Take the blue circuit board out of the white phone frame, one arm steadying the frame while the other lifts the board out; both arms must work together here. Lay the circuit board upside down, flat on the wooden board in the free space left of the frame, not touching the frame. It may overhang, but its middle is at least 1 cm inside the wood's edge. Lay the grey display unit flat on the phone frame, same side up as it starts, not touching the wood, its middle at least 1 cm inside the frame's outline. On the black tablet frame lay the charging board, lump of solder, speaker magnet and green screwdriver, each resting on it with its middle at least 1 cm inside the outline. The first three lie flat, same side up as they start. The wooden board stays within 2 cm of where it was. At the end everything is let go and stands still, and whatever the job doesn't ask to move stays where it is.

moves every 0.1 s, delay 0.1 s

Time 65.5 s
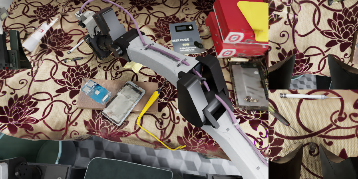C564 R452628355431554547556500583031 L405597319502584554600499498061

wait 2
R500498499
R500498500
hold
R500498500
R500498500
R500498500
R500498500
R500498500
hold
R500498500
R500498500
R500502500
R500506501
R500508501
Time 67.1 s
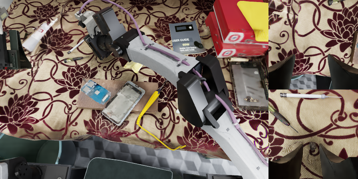C564 R452628355431554547556500583031 L405597319502584554600499498061

R501512501
R501516500
R502518500
R503522499
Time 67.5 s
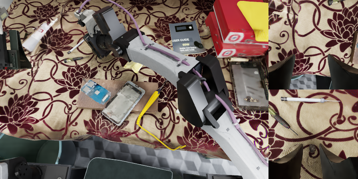C564 R452626356430552548556500583031 L405597319502584554600499498061

R503525498498500498500
R504526498498500497500
R504526497497500497500
R504523498497500497500
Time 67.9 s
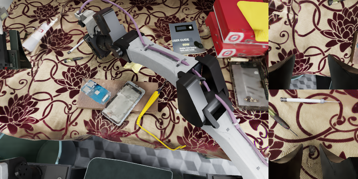C564 R451627356429552549556499583031 L405597319502584554600499498061

R504523497497500497500
R504523498497500498500
R504523498497500497500
R503521498497500498500
R503518498498500498500
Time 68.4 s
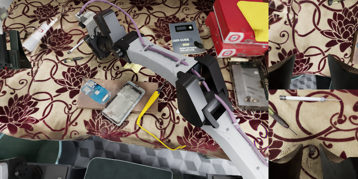C564 R452629356430552548556499583031 L405597319502584554600499498061

R503512499
R501505500
hold
hold
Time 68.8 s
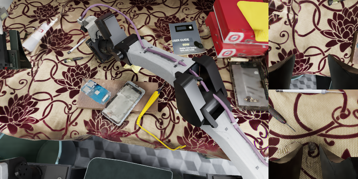C564 R452633355431554547556500583031 L405597319502584554600499498061

R500501500
R499502500
R500503500
R500502499
R500502499
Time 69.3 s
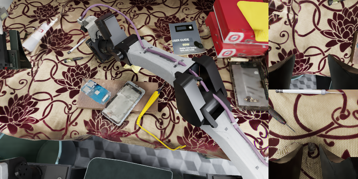C564 R452633356430554548556500583031 L405597319502584554600499498061

R500502499
R500502499
R501502499
R500502499
R501502499
R501502499
R501502499
R501502499
R501502499
R501502499
R501502499
R501502499
R501502499499501500495
R501502499499501500495
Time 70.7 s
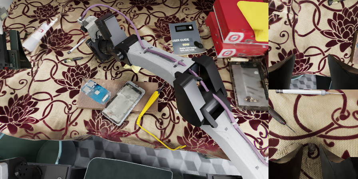C564 R452633356430553548556499583030 L405597319502584554600499498061

R500502498499500499493
R500502497499500499493
R499501497499500499493
R499502497498500500493
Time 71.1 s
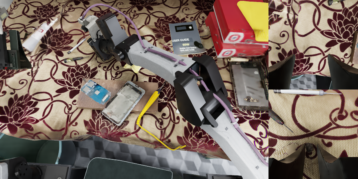C564 R453633357430553548556499583021 L405597319502584554600499498061

R498501496498500500493
R498501496498500500493
R497501496498500500494
R498501497499500500494
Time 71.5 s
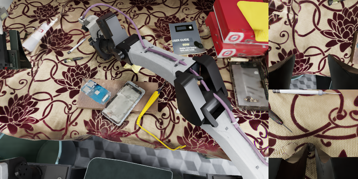C564 R453633357430553548556499583014 L405597319502584554600499498061

R498501497499500500495
R498501496498500500506
R499501497
R498500498
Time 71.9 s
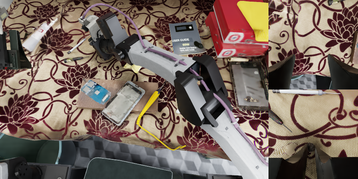C564 R453633357430553548556499583014 L405597319502584554600499498061

R498500498
R499500499
R498500499
R498500499
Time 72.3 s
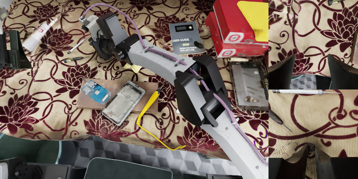C564 R453633357431553548557499582014 L405597319502584554600499498061

R498500499
R498500499
R498500499
R496479502503500502500
R493456505506500505500
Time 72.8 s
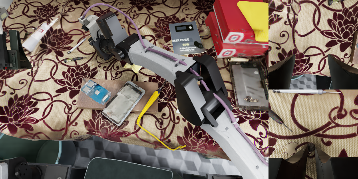C564 R453633357431554548557500582014 L405597319502584554600499498061

R493441505507500506500
R492426506509500507500
R491427508510500508500
R489429510512499509500
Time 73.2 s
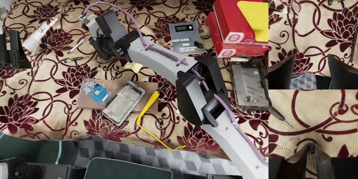C564 R454631355432557546557502582014 L405597319502584554600499498061

R505436504510502506500
R520439498508504504500
R521439499508504504500
R525435503511507506500
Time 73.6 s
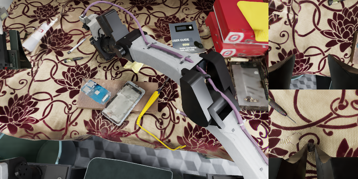C564 R457630352433560545558503582014 L405597319502584554600499498061

R533439506512509506500
R545447505510511504500
R537449511510510504500
R538450512511511504500
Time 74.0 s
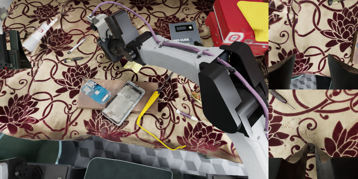C564 R466626348435559548561502579014 L405597319502584554600499498061

R539451509512511504500
R545453505511512504500
R536451509511510504500
R537451510512511504500
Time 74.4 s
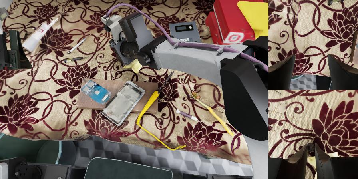C564 R477626346440560554568501574014 L405597319502584554600499498061

R540454508512511504500
R547457505511512503500
R537456509511510503500
R538456509512510503500
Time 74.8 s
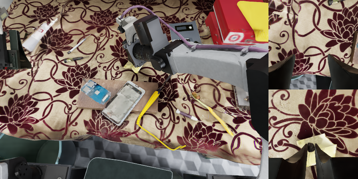C564 R489625344445560559573500568014 L405597319502584554600499498061

R540457507512511503500
R547459504511512502500
R537458508511510503500
R538459508512510503500
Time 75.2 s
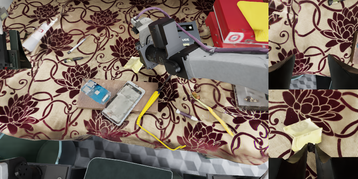C564 R499625342450560563578499563014 L405597319502584554600499498061

R540461506512511502500
R548464503511512501500
R538463507512510502500
R538462507512510502500
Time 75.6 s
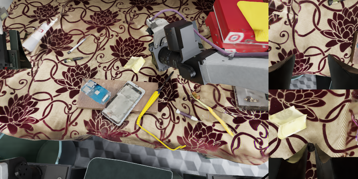C564 R512624340457560568583497555014 L405597319502584554600499498061

R541464504511510501500
R548466502511512501500
R538464506512510501500
R538466505512510501500
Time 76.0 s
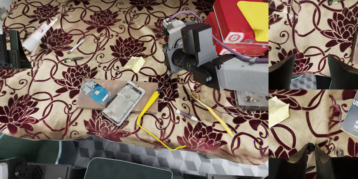C564 R523623338463559571587497548014 L405597319502584554600499498061

R541467503512510500500
R549469501511512500500
R539467505511510500500
R538468505512509499500
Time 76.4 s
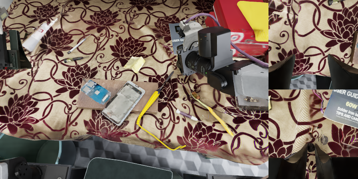C564 R535623336469559575591496541014 L405597319502584554600499498061

R541470502511509499500
R549471500511511498500
R539470503511508498500
R538470502512508497500
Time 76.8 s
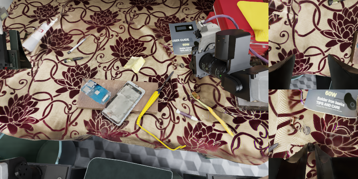C564 R546622334477559577595496532014 L405597319502584554600499498061

R541471501511508497500
R549472499511509497500
R538472502511507497500
R537473500511506496500
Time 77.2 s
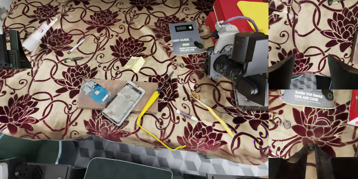C564 R559622333485558580597494522014 L405597319502584554600499498061

R539474499511506496500
R547473498511508496500
R535473500511505496500
R534473500510505496500
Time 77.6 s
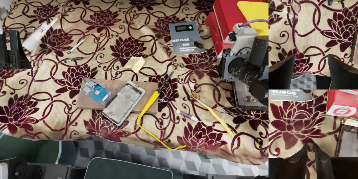C564 R569622331492558581599493515014 L405597319502584554600499498061

R538474499510505495500
R547475497510507495500
R535476498509505495500
R534476498509504495500
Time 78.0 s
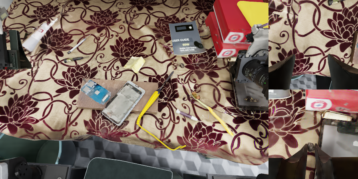C564 R582621329500557582600492505014 L405597319502584554600499498061

R538476497510505494500
R544477496510506494500
R537486497508505494500
R529492498506503495500
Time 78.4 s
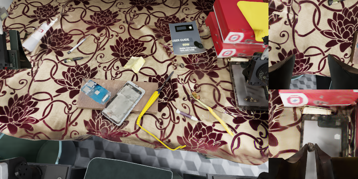C564 R594622326507557582600491497014 L405597319502584554600499498061

R523498498504502495500
R520503498502501496500
R517501499502501495500
R513498501504500495500
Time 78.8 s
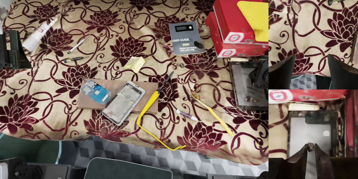C564 R600625325510558581599491494014 L405597319502584554600499498061

R509496503505500495500
R508497502505499495500
R507495502505499495500
R507495503505500495500
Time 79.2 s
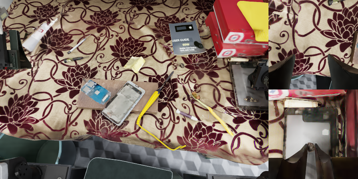C564 R600628325511558581599491493014 L405597319502584554600499498061

R508495503505500495500
R508494503505500495500
R507494501504500496500
R507495500503500496500
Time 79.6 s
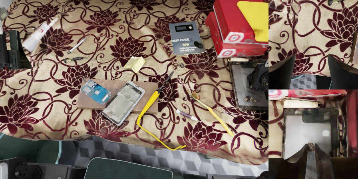C564 R601629325511556582599490494014 L405597319502584554600499498061

R507495500503500496500
R507495500503500496500
R507495499502500496500
R507495499502500496500
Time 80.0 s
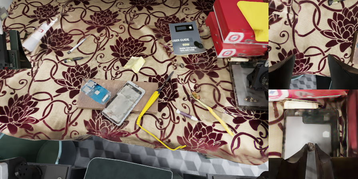C564 R601629326510556582599490494014 L405597319502584554600499498061

R507495499502500496500
R507495498502501496500
R506495499502501497500
R505495499501501498500
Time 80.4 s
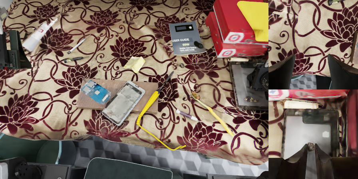C564 R601629326510555583599489495014 L405597319502584554600499498061

R505495499
R504495500
R503495500
R502496500
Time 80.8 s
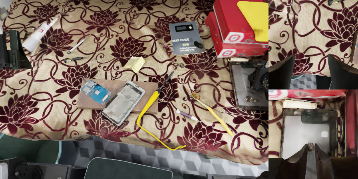C564 R601629325510554583599489495014 L405597319502584554600499498061

R502496501
R501496501
R500496501
R500496502
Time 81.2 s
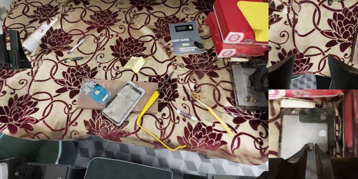C564 R602629325512555583599488494014 L405597319502584554600499498061

R499497502
R498498502
R498497502
R498498502501500500514
R498498502501500500512
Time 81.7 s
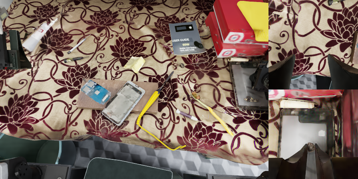C564 R602629325512555583599487494014 L405597319502584554600499498061

R498499502501500500508
R498499502
R499500501
hold
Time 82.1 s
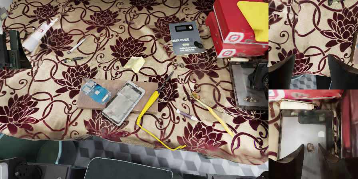C564 R603628325512554583599487494026 L405597319502584554600499498061

R501487504503500499500 L503496507500505501494
R502472509506500498500 L506492514501510502494
R504460513508500497500 L508488520502514503500
R503458513507500498500 L513491523501519503492
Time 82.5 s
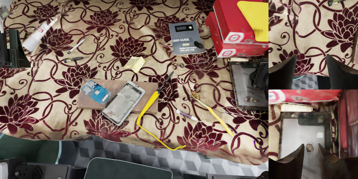C564 R603625326513552585599486493026 L405597320503584554600501494055

R503459511506500499500 L516495522499523503492
R488465513502498500500 L518501522498526503490
R474470517498497501500 L519503521498527502493
R477476517499497501500 L516500516500521501500
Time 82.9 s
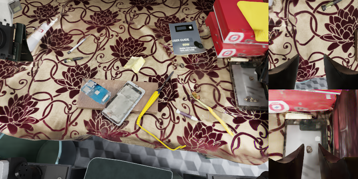C564 R601616327512552585599486494026 L408597326510586550597504475043

R477486518498498501500 L515499514500519501493
R474497516494499502500 L514499514500517501493
R465505519490497503500 L515501516500518501500
R474507517492499503500 L513502513500515500500
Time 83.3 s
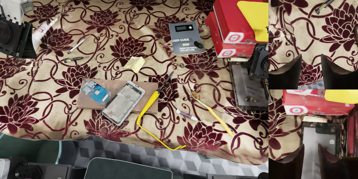C564 R590614330507557582599487501026 L410598330515587546591506459035

R474505516492499502500 L514503512500516500500
R469501517492499502500 L514503514500517500500
R461498521492497502500 L516504515499518500500
R473498518496499502500 L513503512499514499500
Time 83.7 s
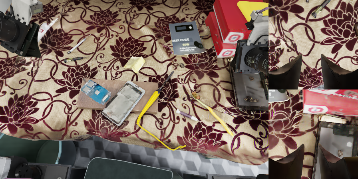C564 R580616332502567575599490506026 L412600333520589542585507447035

R474499517495499502505 L514503512500515499500
R470501516493499502505 L514504514500516500500
R460501520492497503500 L517506516499518500500
R471500517495498502500 L514505512499514499500
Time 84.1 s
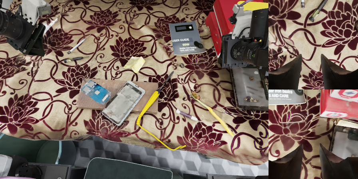C564 R569616335499572569599492511030 L415602336523590537577507436035

R471501517495499502500 L514506511500515499500
R468503516493499502500 L514506512500516499500
R459504519491497503500 L516509515499518500500
R458512517490497503506 L518513516498520500500
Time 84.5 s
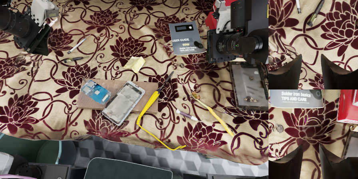C564 R559616339495577563599494515030 L417605339526591532568507427035

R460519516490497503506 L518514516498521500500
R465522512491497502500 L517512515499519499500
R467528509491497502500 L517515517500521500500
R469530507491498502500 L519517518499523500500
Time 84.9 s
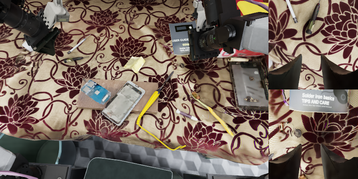C564 R547621341492584554598497519035 L419610344528593524554505416035

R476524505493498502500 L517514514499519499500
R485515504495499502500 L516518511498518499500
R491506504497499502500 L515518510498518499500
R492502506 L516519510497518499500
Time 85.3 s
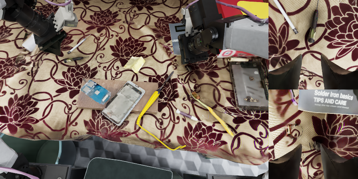C564 R542627341491587549598498521035 L422615347530594516539504408035

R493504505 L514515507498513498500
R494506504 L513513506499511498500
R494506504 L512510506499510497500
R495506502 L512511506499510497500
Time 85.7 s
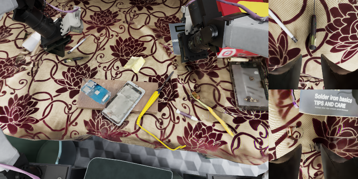C564 R542627342491587549598499520035 L424620349530595510528502404035

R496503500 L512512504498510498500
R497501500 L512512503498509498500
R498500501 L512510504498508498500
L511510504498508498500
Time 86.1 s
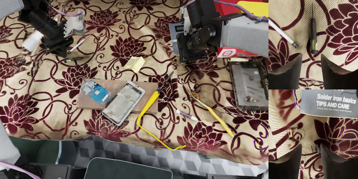C564 R541628343490587548598500521035 L425623350530595506520500402035

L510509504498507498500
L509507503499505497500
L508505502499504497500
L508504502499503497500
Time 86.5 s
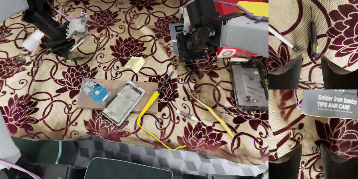C564 R541628343490587548598500521035 L426625351530595504515499401035

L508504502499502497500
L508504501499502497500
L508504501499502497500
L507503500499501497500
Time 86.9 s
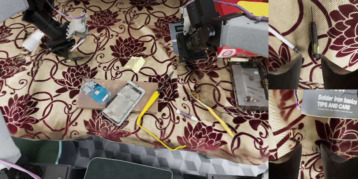C564 R541628343490587548598500521035 L426625351530595504514499401035

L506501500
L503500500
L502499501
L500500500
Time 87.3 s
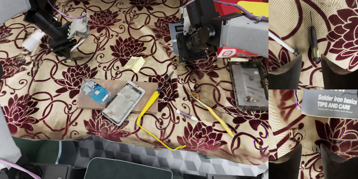C564 R541628343490587548598500521035 L428626351532595503513498401035

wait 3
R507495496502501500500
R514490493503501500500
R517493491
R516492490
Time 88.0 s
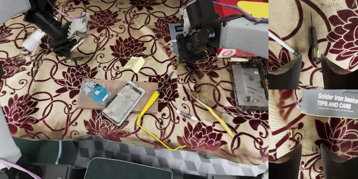C564 R541630342490588547598500521035 L428626351533595503513498401035

R516489495503500501500
R515490494
R514491494502499500500
R513492494
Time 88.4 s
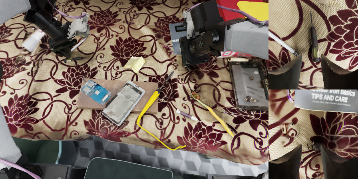C564 R544631340490588547598500521035 L428626351533595503513498401035

R512491495502500500500
R511490496
R509488497
R508488497
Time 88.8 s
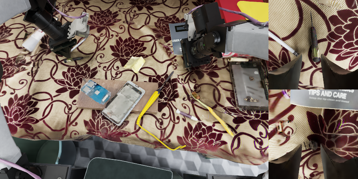C564 R545632339490588546598500521035 L428626351533595503513498401035

R508488497
R508488497
R508487498
R506488500
R503493500
